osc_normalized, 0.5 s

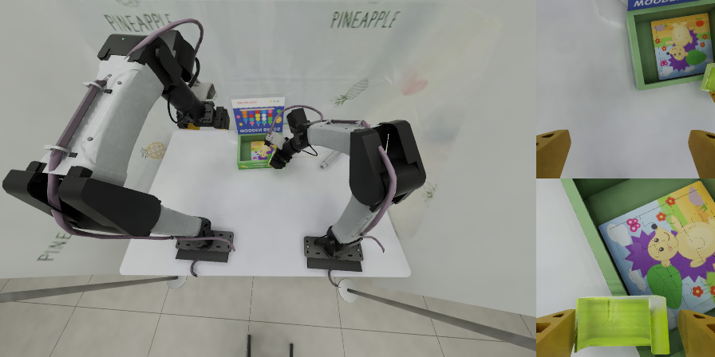R 346 -10 83, 19 55 -82, 95 -31 1, 69. L 304 201 277, 37 -7 -93, -3 -100 7, 82. Camera -72 -8 624, 49 3 -87, 6 -100 -1

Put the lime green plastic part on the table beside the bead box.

[0.000, 0.003, 0.003, -0.001, -0.006, 0.003, -0.08, 0.000, 0.000, 0.000, 0.000, 0.000, 0.000, -0.74]
